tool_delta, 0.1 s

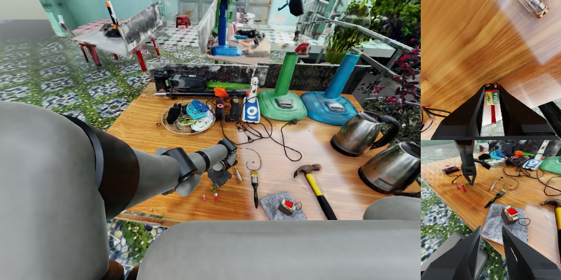R 310 617 181, -48 41 77, 85 1 53, 37. L 34 704 398, -3 100 -6, 71 -2 -70, 24. Base. Camera 739, 0 72 70, 100 0 0

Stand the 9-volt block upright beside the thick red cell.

R500500500500500500501 L516498469502518504476 B500500500
